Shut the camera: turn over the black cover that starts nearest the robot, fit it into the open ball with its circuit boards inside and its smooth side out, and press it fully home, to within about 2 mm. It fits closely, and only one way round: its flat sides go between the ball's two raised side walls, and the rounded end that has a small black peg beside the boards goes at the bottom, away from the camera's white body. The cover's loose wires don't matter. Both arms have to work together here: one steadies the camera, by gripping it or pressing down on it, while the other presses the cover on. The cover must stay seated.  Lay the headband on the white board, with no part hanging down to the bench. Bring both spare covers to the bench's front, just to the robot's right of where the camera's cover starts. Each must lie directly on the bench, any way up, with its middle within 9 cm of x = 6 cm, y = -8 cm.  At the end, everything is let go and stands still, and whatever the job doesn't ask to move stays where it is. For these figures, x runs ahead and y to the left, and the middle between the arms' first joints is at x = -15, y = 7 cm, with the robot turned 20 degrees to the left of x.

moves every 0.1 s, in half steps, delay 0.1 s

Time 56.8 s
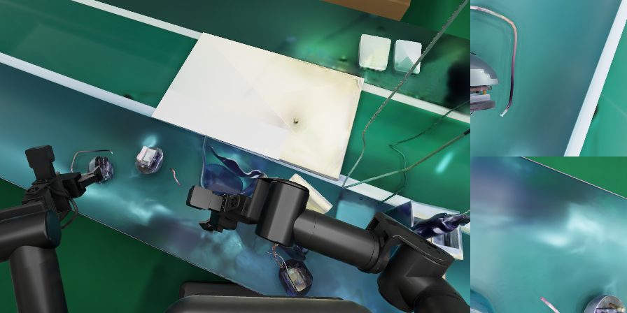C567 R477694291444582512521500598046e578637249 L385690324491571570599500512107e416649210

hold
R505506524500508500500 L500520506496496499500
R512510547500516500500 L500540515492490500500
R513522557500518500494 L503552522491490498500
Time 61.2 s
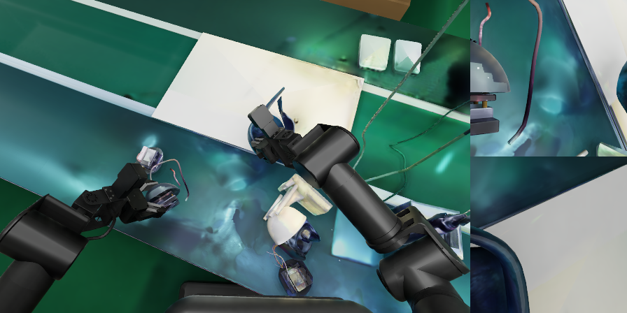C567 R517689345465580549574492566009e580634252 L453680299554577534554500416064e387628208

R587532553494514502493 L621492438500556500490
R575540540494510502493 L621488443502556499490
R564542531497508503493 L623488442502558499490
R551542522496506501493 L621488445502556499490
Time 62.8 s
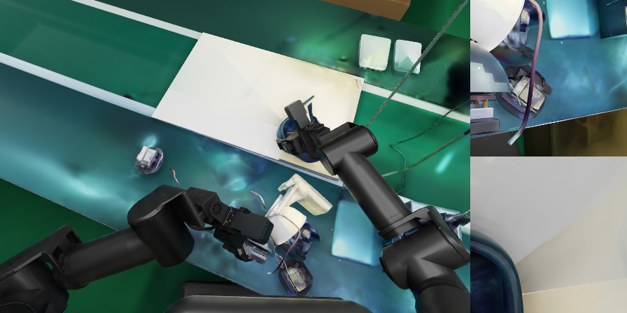C567 R541707357468582547582499557039e581630257 L513676268558577473457500409064e408637244

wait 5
R499482498 L528506481
R501466496 L556510464500498500490
R505442494504498501500 L589512442
R507432488 L605512433501498498490
R510422478510498497500 L615518426
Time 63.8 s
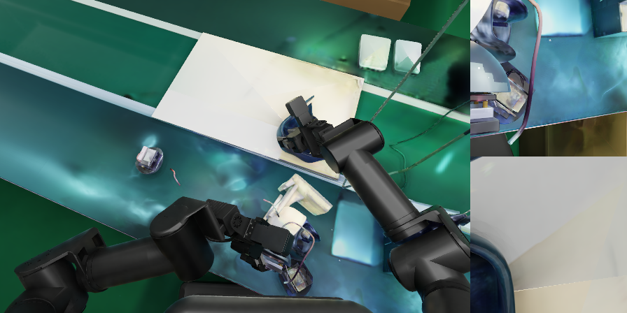C567 R541699356467582548582499558039e585630255 L525679261558577475460500408064e418641245

R513416473517496495500 L616524421498500499490
R519420459524492495500 L612538420
R522422447525490494500 L606550422
R532432432531490491500 L593568428
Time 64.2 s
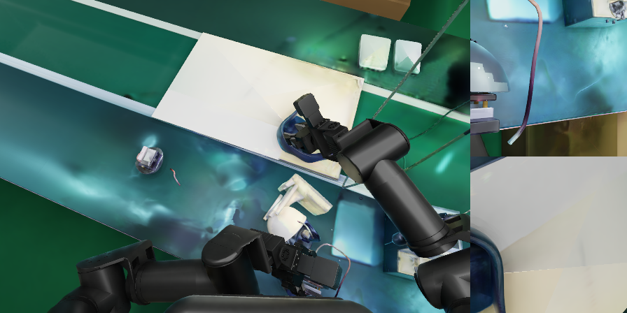C567 R543682350468575557579488560039e597630246 L548686247559577475461500408064e437648242

R535438423536490489500 L584578431499500498490
R540458411538488488530 L562582442
R543468406538486488530 L549582448
R545484401534488490540 L531574465
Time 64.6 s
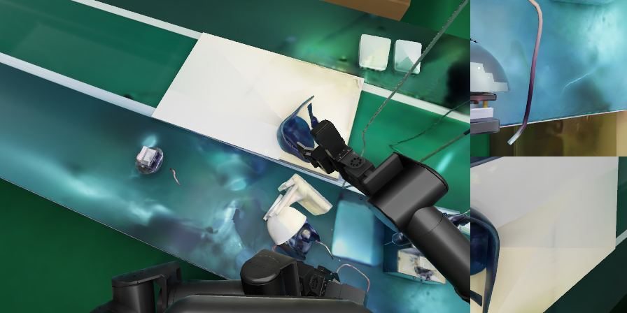C567 R550668336468558575573465559057e613626226 L563701236560577476461501408064e450651234

R547492400533488490532e562434387 L521564473
R539504413524490491532e545438415 L511546486
R531510428519492492519 L504532493
R515508460509496495509 L501514498498500501530
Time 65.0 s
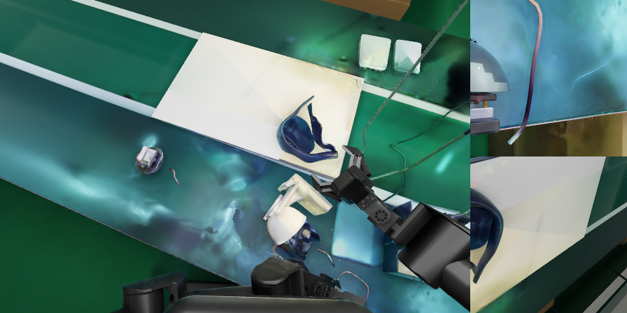C567 R558664320465541584567447553101e624615207 L567713232559577476461501408064e454652230

R507512483 L501504498498500501530
R501502498 L502500499500500500526
L500500500500500500509
hold
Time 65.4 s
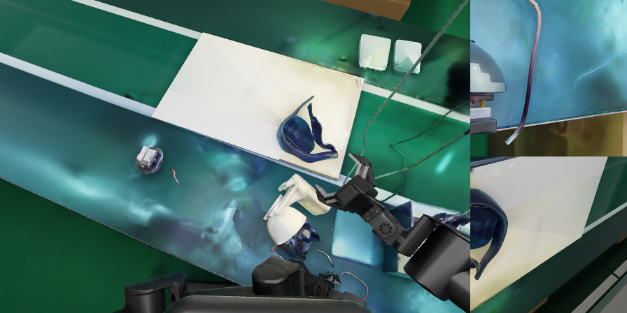C567 R560666317465540585565445552107e626611205 L567714232559577475461500408093e455652230

hold
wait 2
L493478504
L488454508
L479434519502506499500e475492541
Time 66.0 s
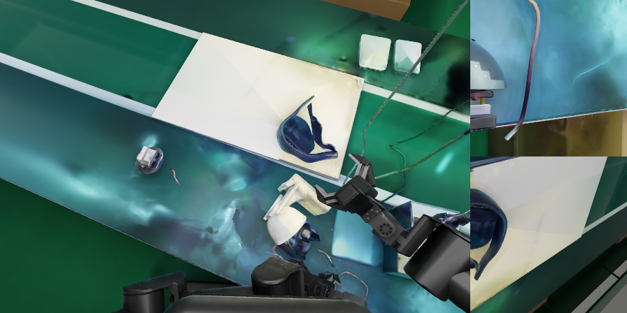C567 R560665317465540585565445552107e626611205 L566711232559577474461499408093e454651231

L470426526504512501500e472484561
L458430540510524505485
L452436542511532507485
L441454555513540509473
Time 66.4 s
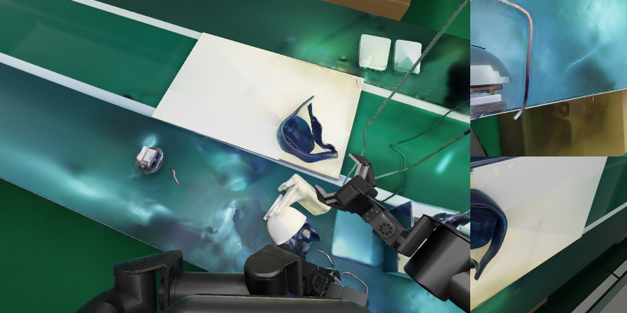C567 R560665317465540585565445552107e626611205 L559697236553579469450500414085e449648242

L435468561514548511481
L429486569516550512473
L430496571516548512482
L437506561514540511482
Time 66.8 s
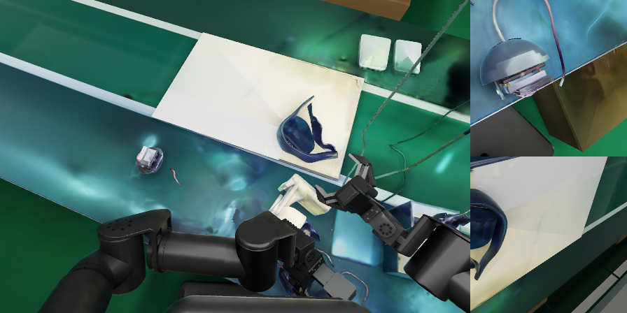C567 R560665317465540585565445552107e626611205 L547691245535584459423501436054e444638259

L449506551511532509490
L471506528506516507495
L490504516
L497502503
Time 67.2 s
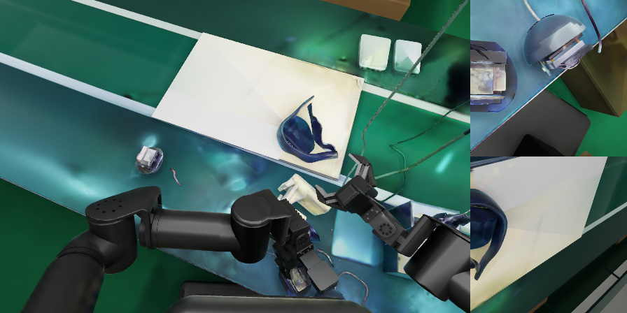C567 R560665317465540585565445552107e626611205 L539692253523588459413500451041e442631267

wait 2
L504520493
L510536484500502500500
L513546475
L515548474
